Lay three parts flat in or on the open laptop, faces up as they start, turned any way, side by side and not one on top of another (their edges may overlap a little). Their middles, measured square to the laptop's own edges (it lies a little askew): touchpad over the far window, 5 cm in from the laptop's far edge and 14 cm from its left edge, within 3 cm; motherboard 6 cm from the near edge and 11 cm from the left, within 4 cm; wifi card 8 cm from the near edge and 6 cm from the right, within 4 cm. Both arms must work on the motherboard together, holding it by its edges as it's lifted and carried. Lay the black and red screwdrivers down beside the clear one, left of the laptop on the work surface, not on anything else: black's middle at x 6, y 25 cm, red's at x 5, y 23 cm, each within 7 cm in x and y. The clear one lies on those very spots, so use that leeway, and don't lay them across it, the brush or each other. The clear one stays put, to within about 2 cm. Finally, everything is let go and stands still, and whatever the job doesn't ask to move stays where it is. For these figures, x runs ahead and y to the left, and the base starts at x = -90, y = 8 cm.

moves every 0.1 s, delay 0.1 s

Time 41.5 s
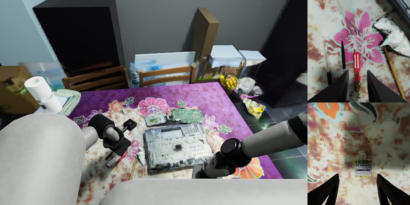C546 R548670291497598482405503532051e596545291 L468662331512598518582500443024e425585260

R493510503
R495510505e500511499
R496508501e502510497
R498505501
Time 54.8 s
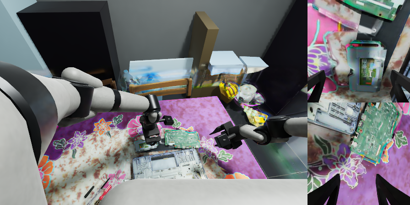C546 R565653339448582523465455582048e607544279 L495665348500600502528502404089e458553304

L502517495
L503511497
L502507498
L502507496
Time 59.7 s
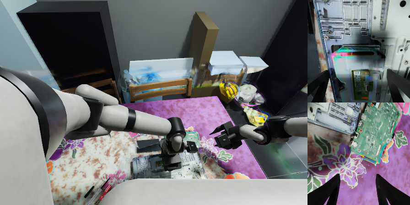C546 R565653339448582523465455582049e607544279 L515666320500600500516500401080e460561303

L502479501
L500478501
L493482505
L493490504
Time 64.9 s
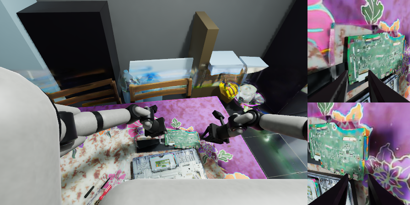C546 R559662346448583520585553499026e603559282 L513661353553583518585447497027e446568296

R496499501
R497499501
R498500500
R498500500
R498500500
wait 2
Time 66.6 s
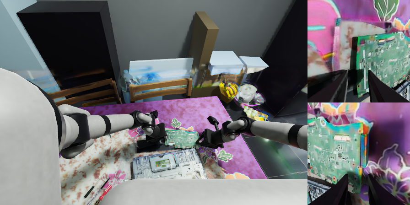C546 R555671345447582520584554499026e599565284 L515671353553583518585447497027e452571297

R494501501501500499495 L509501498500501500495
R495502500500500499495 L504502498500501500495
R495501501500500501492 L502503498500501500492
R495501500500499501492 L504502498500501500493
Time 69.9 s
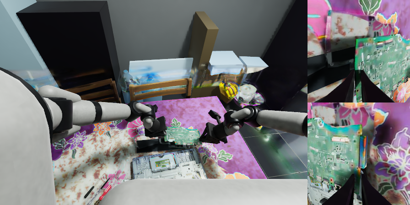C546 R553659337449585512586552496009e604557280 L513658345551585514585448502008e446560296

R478497473501497502500 L492499465499497499500
R479498472500497502500 L493499465499498498500e482490488
R478499471500496502500 L492500464499498498500e483490488
R478498471500496502500e502494497 L493497466500498498500
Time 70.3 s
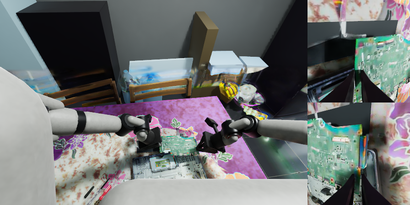C546 R547659326448585510585552500009e607556277 L507659331550586515586449507008e436557290

R480497473501496502500e501493499 L494495470500497498500
R480496473501496502500 L494496468500498498500
R478495475501497502500 L492497467501498498500
R478496475501496502500 L493498466500498498500
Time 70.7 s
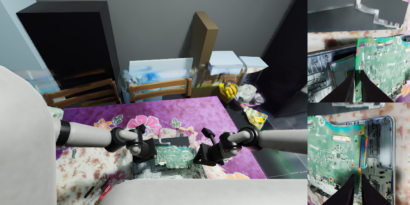C546 R542660314448585507585552503009e608554275 L501659319549585518585449511008e430553285

R479497474501496502500 L493499463499498498500
R480499471501496501500 L494498463
R480499471501496501500e497498502 L495498465500499497500e491491489
R480498471501496502500e496498503 L494498466501498497500e493491490
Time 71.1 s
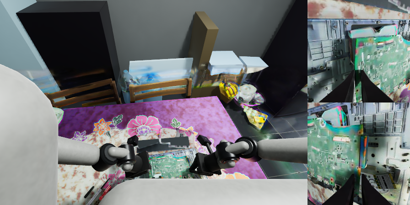C546 R536660303447585505585552507009e609554273 L496659306548586519585449515008e424550279

R478496473501496502500 L494496468501498498500
R477494480502497502500 L492495473501498498500
R479503478501496502500 L494502476501498498500
R480511475500496502500 L495508476
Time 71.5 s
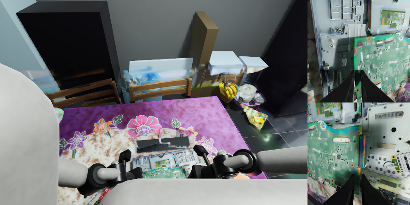C546 R531660293447585503585552510009e608554273 L490660292547586520584449519008e421548274

R486513484500497502500e490510508 L501511484
R490512493e490506510 L505510494
R492507502 L508507502502501498500
R492504507 L508504504502501498500
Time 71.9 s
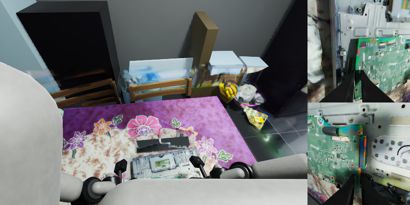C546 R529665285447585500584553512009e606557274 L488665287547586520584450520008e421551273

R495500504501500502509 L505500501502501498509
R497498504501500502509 L502498501502501498509
R503497504501500501505e499491504 L497496500501501498505
R509496505e500487504 L491495498
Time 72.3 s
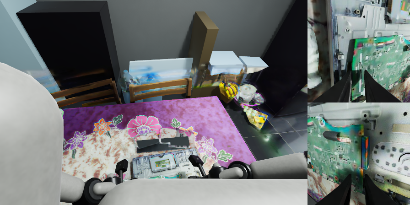C546 R528665286445584500583554512018e605557275 L489666287548585522583448519017e421551273

R514482507 L487481497
R517470508 L482469499
R519456514501501498526 L479455507501500502528
R523452518501501497526 L477449515501499503528
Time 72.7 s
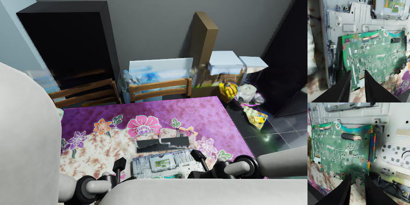C546 R528655288442582500581557513023e607549275 L488656286552583520581444519023e418544270

R520471517502501496516 L480468514502499504517
R516493509501501496500e501484498 L484492507501499504500
R512505501500501497500 L487505497499499504500
R509504501 L489504497499499504500
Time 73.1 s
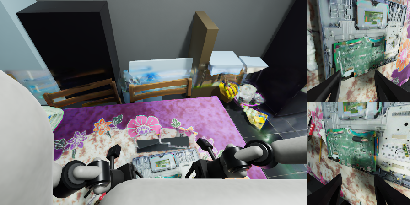C546 R532645291443582501582556513044e609539272 L486644291553582523581443517045e416532265

R508503506501501497500 L490504497499499503500
R508503506501501497500 L490504498499500503500
R507502504 L493503498
R504501502 L494502499
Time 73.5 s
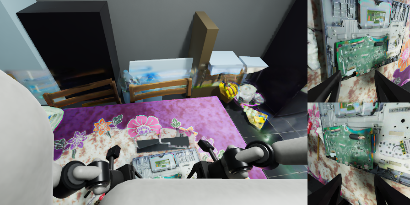C546 R533645291444583501582555512044e609538272 L485645290551583522582445517045e416532265

R503501501 L496501500
R503501500 L498500500
R502501500
hold
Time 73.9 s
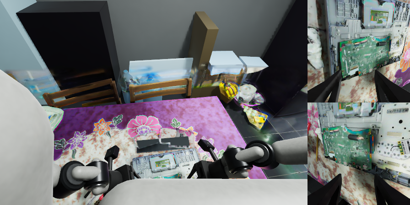C546 R534646292445583501583555512044e609538273 L484645290550584522582446518045e416532265

hold
hold
hold
hold
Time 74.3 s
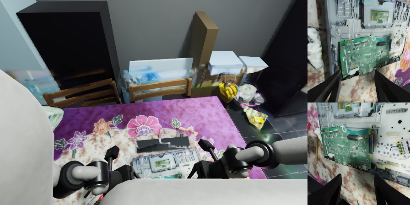C546 R534646292445584501583554512044e609538273 L484645290550584522582446518045e416532265

hold
hold
hold
hold
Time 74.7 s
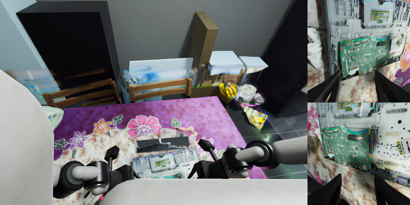C546 R534646292445584501583554512044e609538273 L484645290550584522582446518045e416532265

hold
hold
hold
hold
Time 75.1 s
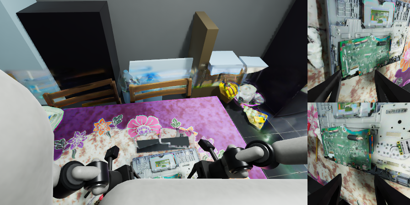C546 R534646292445584501583554512044e609538273 L484645290550584522582446518045e416532265

done
